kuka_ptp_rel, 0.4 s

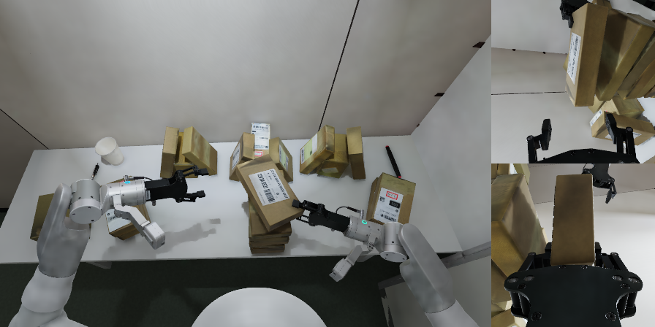R joints 5 63 -8 -118 -7 -41 16, 373 -102 320, 31 95 7, 9 -10 99, 43. L joints -50 69 23 -108 -26 -21 -63, 410 146 398, 32 -88 -34, -35 23 -91, 70. Camera 105 -3 1030, 50 5 -87, 2 -100 -4

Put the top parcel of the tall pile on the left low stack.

R: PTP_REL {A1 15.39, A2 -6.81, A3 -13.10, A4 7.91, A5 10.99, A6 -2.49, A7 9.29}
R: GRIP(0.0)
L: PTP_REL {A1 -1.63, A2 1.29, A3 2.40, A4 0.01, A5 -0.59, A6 -0.57, A7 1.18}
L: GRIP(70.8)
